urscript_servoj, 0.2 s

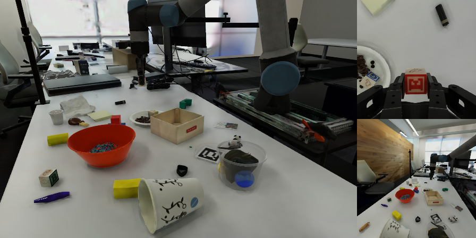R joints -223 -75 109 -123 -90 -24, 484 -266 131, 0 0 -100, -33 -94 0, 28. Camera 731 689 358, -37 -84 -39, -92 40 0
servoj([-3.8891, -1.3039, 1.8944, -2.1537, -1.5706, -0.4123])
rq_move(171)

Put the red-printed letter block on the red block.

servoj([-3.6780, -1.2649, 1.8218, -2.1280, -1.5687, -0.2126])
rq_move(255)
